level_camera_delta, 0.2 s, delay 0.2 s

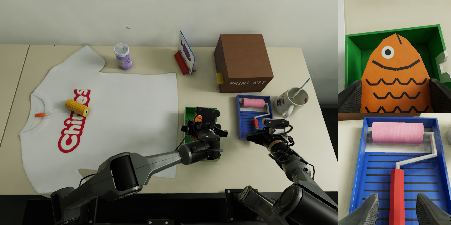R 386 797 270, 3 72 70, 100 0 -4, 43. L 150 786 283, 5 80 59, 99 3 -12, 73. Camera 874, 3 92 39, 100 -3 0

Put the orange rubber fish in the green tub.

R500500500500500500501 L505523498501501498485
